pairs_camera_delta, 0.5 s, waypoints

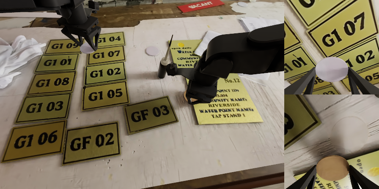R 168 0 417, -1 51 86, 33 -81 48, 58. L -193 -176 449, -3 51 86, 94 32 -15, 58. Base. Camera 386, 1 -50 -86

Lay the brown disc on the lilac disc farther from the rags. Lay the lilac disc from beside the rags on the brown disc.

R: position x=+47 y=+5 z=-4 rotation rx=-1.0 ry=+7.5 rz=+11.6 grip=-11 | L: position x=+0 y=+0 z=+0 rotation rx=-0.6 ry=+0.7 rz=+0.0 grip=-10 | base forward=+0 left=+0 turn_left=-0.1
